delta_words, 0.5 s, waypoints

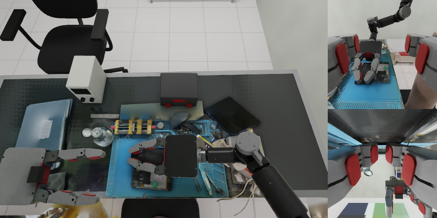R -147 710 100, -95 32 4, -5 -4 -100, 23. L -199 528 20, 100 6 0, -1 3 -100, 105. Base. Camera 732, -2 92 39, 100 2 0

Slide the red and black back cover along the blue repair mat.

R left 34 away 1 tipaway 0 open 1 L right 0 tipaway 0 close 1 B500500500
